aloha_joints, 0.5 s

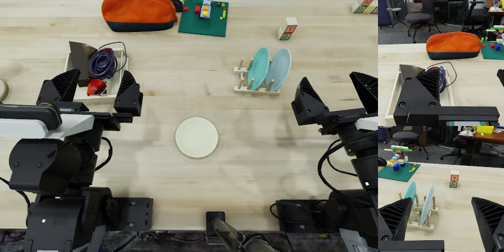R joints 2 -1 2 -6 -4 -2, 260 -224 182, 99 11 -6, 12 -99 3, 93. L joints -1 -1 1 -3 1 2, 263 243 189, 100 -2 -3, -2 -100 -3, 93. Camera 22 57 530, 36 1 -93, 1 -100 -1
[-0.013, -0.009, 0.025, -0.052, 0.011, 0.037, 1.00, 0.037, -0.017, 0.032, -0.100, -0.075, -0.032, 1.00]

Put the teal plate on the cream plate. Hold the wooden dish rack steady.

[-0.058, 0.328, 0.075, 0.202, 0.162, 0.059, 0.86, 0.466, 0.371, 0.240, -0.139, 0.429, 0.060, 0.87]
